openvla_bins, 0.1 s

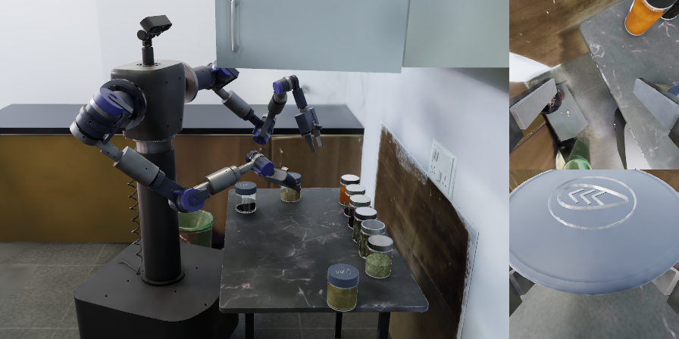R 148 76 2173, 50 39 77, 76 22 -61, 88. L 279 -104 2292, 34 93 16, -43 31 -85, 89. Camera 873, 0 -94 -34

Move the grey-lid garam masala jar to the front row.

128 128 128 129 129 128 221 128 128 128 128 128 128 255
